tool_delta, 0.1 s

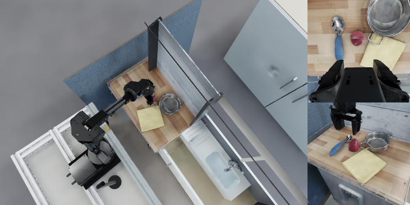R -34 1002 300, -1 100 0, 56 0 -83, 51. Camera 1110, 0 96 27, 100 0 0

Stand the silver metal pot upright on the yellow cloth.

R524511517499501493500
